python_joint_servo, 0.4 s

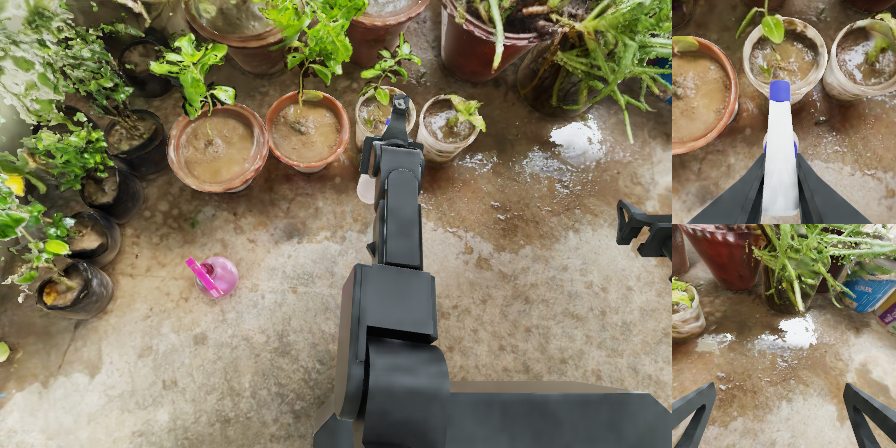R joints -5 8 0 -85 -1 0 33, 605 -272 312, 84 -9 -54, -2 -99 13, 99. L joints 37 -1 -10 38 6 -1 -40, 732 173 245, 56 -4 -83, -11 -99 -2, 23. Torso joints 300. Base. Camera 380 290 950, 28 -3 -96, 1 -100 3
right.servo_j([-0.093, 0.145, -0.003, -1.489, -0.014, -0.006, 0.583])
right.gripper.move(0.099)
left.servo_j([0.651, -0.026, -0.173, 0.663, 0.104, -0.014, -0.706])
left.gripper.move(0.023)
torso.move(0.300)
base.move(0.000, 0.000, 0.000)

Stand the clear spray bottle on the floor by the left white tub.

left.servo_j([0.651, -0.011, -0.173, 0.661, 0.108, -0.015, -0.705])
left.gripper.move(0.000)
